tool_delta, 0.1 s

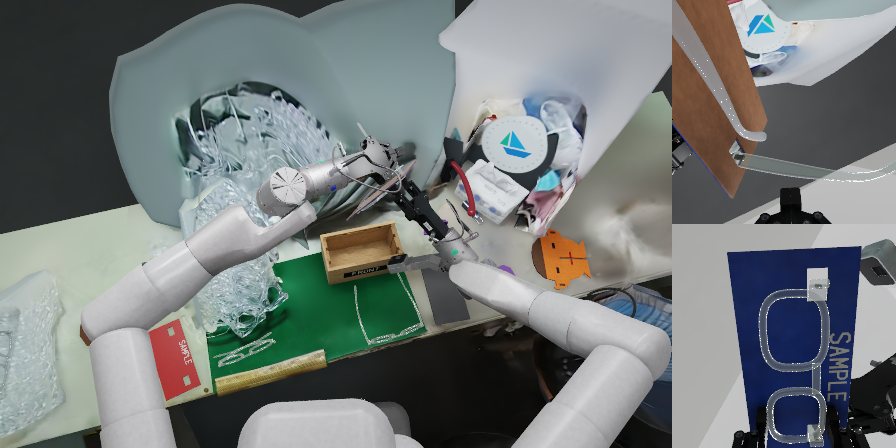R 124 828 490, -66 -41 63, -38 -54 -75, 46. L 111 742 513, 80 31 51, -40 -36 84, 0. Camera 1133, -1 90 44, 100 1 0

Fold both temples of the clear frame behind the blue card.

R500500500500500500455 L502506509500500500500
